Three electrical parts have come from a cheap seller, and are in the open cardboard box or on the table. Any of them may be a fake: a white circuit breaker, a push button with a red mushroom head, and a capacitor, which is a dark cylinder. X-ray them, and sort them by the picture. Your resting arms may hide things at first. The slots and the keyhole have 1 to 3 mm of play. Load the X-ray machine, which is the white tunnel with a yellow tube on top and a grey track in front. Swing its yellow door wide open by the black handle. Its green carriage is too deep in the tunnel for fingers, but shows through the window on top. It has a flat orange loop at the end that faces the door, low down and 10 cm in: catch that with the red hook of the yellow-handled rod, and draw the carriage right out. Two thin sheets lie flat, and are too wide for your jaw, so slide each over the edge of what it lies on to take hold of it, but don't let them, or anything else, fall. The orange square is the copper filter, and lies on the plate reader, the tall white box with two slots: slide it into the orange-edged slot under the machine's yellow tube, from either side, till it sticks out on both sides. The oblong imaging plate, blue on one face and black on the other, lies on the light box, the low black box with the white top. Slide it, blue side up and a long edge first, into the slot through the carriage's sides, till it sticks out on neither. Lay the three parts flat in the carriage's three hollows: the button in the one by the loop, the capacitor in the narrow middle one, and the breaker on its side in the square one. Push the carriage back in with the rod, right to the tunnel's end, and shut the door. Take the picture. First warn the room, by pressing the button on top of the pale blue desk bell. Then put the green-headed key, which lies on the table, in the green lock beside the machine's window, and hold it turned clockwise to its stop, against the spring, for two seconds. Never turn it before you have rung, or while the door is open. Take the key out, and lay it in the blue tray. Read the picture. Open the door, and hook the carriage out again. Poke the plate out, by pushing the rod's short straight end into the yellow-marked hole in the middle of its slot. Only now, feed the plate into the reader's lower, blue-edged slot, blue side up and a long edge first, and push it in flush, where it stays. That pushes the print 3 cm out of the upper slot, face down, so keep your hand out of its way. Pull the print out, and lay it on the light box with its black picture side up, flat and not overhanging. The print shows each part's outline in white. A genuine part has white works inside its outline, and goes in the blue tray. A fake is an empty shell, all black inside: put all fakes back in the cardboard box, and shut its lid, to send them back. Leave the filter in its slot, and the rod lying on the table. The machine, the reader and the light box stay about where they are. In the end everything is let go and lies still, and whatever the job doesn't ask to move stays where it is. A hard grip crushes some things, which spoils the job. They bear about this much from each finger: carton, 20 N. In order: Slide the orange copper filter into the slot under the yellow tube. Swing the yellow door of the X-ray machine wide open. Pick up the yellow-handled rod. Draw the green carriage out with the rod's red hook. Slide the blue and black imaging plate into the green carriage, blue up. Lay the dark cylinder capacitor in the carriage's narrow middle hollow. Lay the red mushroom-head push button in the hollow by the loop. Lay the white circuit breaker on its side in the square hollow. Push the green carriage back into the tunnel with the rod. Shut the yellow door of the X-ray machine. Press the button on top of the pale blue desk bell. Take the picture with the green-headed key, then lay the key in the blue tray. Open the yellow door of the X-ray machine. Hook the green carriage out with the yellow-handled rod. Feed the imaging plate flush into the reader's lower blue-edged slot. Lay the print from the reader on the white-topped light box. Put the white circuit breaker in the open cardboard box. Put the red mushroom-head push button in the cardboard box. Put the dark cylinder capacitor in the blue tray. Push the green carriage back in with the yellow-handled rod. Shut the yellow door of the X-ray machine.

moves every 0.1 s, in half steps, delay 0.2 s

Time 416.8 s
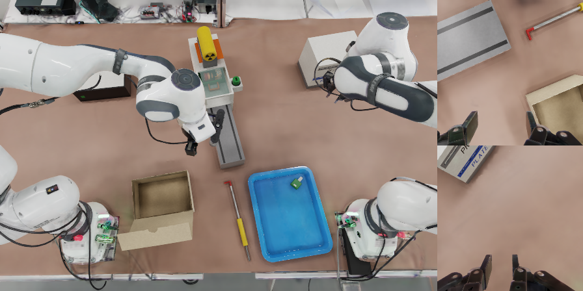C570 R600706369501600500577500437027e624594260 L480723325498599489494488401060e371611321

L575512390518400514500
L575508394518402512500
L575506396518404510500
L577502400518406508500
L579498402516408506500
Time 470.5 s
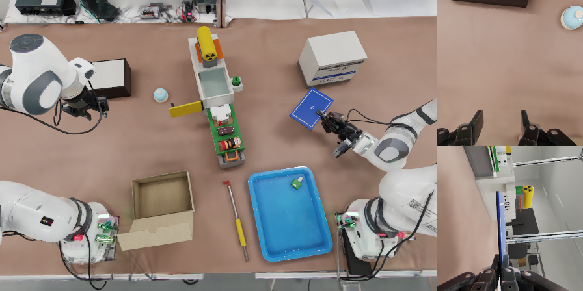C570 R605738377434500575505400504003e667620323 L394704352500600500598500522047e361597243

R628532573504574492497
R604536575504562492497
R564538572502544496497
R538536572502530498497
R516532564502516500497
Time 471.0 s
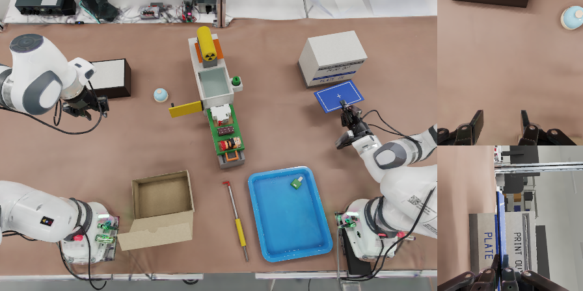C570 R630741389475501597500400501003e673623322 L394704352500600500598500522047e361597243

R504528552502508500497
R498524536
R496522524
R494520518
R494518514
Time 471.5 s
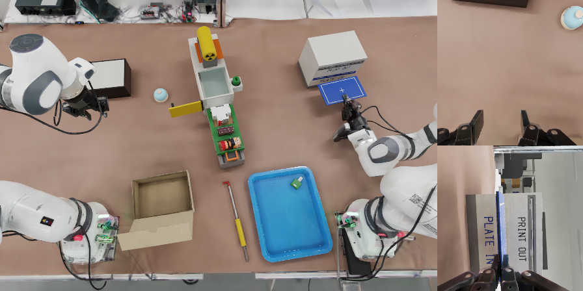C570 R633743396480499598500400499003e674626325 L394704352500600500598500522047e361597243

R494518514
R492518512
R492514510
R494510506
R496506502
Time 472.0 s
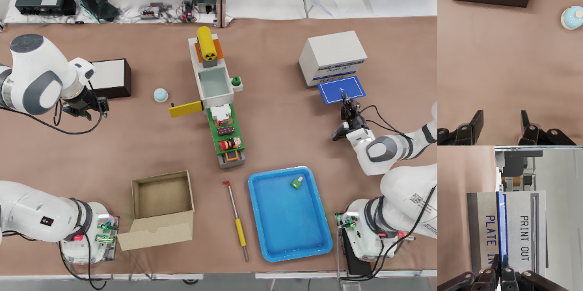C570 R632745397481500598500400500003e675628326 L394704352500600500598500522047e361597243

hold
hold
R502496498
R502496498
R502496498
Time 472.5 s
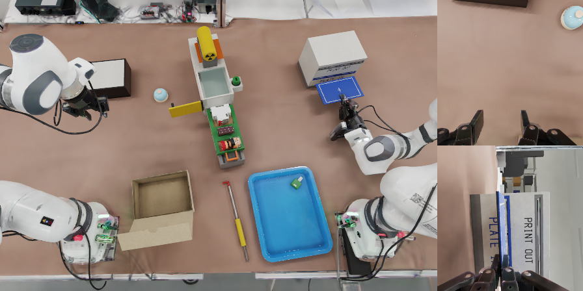C570 R632746397481500598500400500003e675629327 L394704352500600500598500522047e361597243

R502496498
R502496498
R502496498
R502496498
R500494498
R500494500
R500494500
R500494498
R500496498
R500498496
R500500496
R500500496
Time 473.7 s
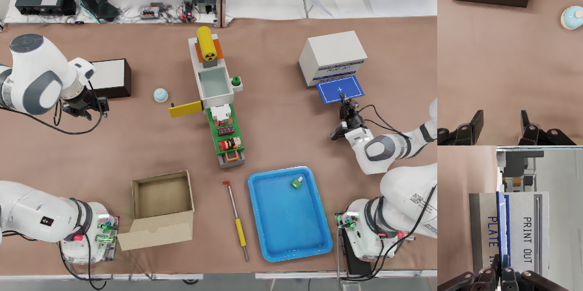C570 R632745398481500598500400500003e675629327 L394704352500600500598500522047e361597243

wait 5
R500500502
hold
R500500506
R500500510
R498500514502498500497
R496500518
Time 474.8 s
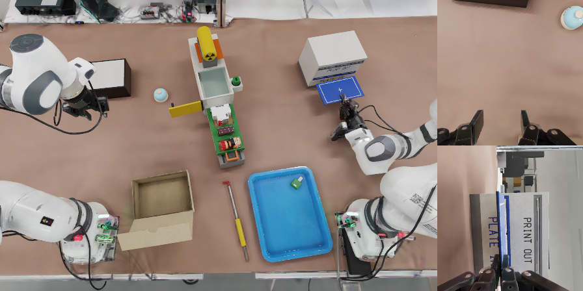C570 R632745397481500598500400500003e674629327 L394704352500600500598500522047e361597243

R496502520502496500497
R494502522
R494504520500494502497
R492504518
R492502514
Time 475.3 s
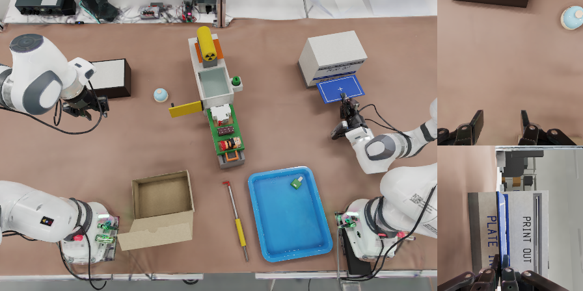C570 R632745399481500598500400500003e674628327 L394704352500600500598500522047e361597243

R492502510
R492502510
R492502508
R494502508
R494502506
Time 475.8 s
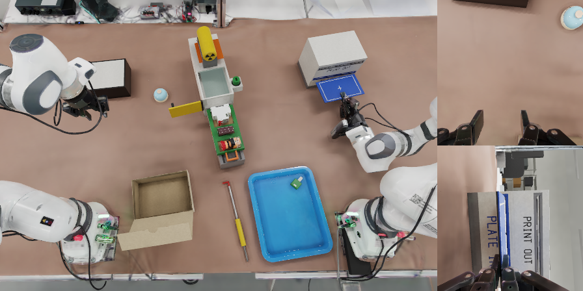C570 R632745400480500598500400500003e674628327 L394704352500600500598500522047e361597243

R494502502
R496502500
R496502498
R496502498
hold
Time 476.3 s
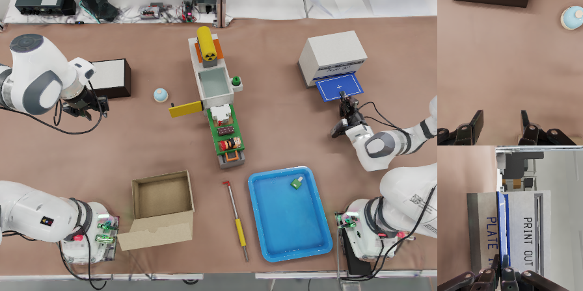C570 R632745401479500598500400500003e673628327 L394704352500600500598500522047e361597243

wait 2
R502504500
R504504500
R504504500
R504504500
R504502500
R504500504
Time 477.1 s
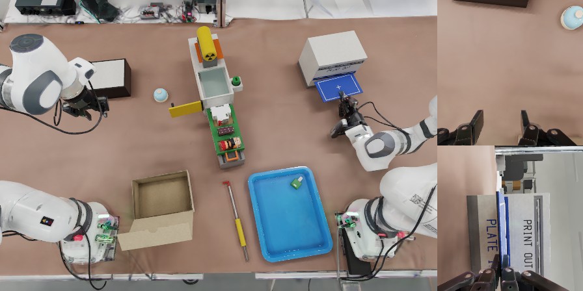C570 R631745401478500598501400500003e673628327 L394704352500600500597500522047e361597243

R504500506
R502498510
R500500512502502500497
R498500512
R496500512
